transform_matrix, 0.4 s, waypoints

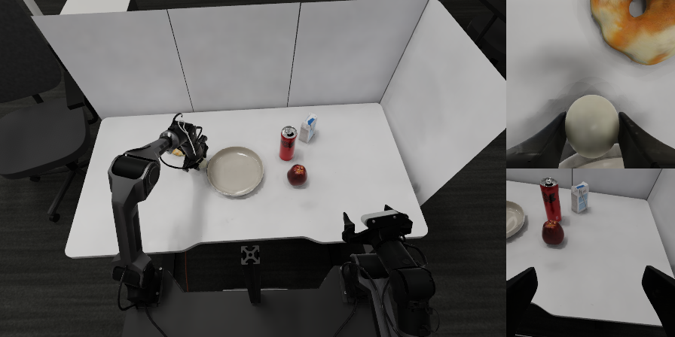R 109 -301 240, 88 7 -48, 12 -99 8, 100. L 422 188 33, 13 -4 -99, 89 -43 14, 46. Camera -185 -24 953, 53 1 -85, -2 -100 -3
right matrix: 0.468 0.120 0.875 0.109 0.130 -0.989 0.066 -0.301 0.874 0.082 -0.479 0.240; gripper: 0.100
left matrix: 0.434 0.891 0.134 0.422 0.901 -0.433 -0.037 0.188 0.025 0.137 -0.990 0.033; gripper: 0.046

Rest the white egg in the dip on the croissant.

left matrix: 0.635 0.756 0.159 0.441 0.768 -0.639 -0.032 0.201 0.077 0.143 -0.987 0.088; gripper: 0.041
